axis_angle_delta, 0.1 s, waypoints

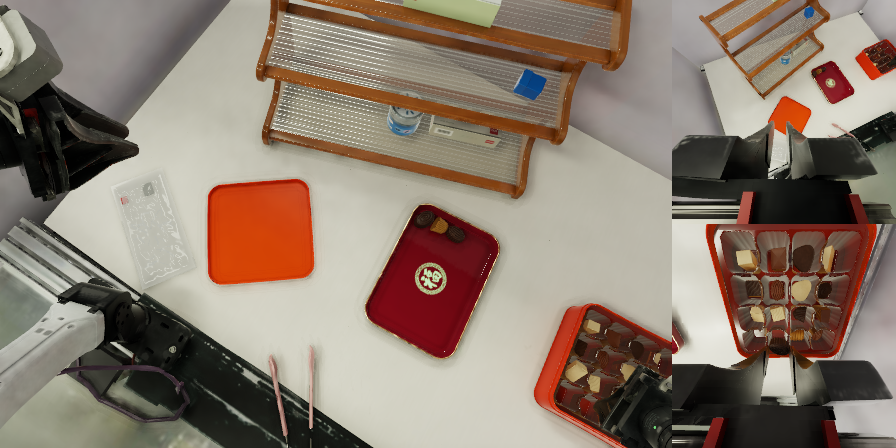R 293 -400 86, 39 1 -92, 5 -100 1, 30. L 207 283 372, 80 -36 -48, -40 -92 1, 20. Camera 150 -1 762, 24 14 -96, 53 -85 1

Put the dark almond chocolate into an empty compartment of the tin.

right position: -0.3 0.2 -1.6; rotation: 0.13 0.99 -0.06 2.5; gripper: 2.4
left position: 0.0 -0.1 0.1; rotation: 0.44 -0.06 0.89 0.6; gripper: 2.0
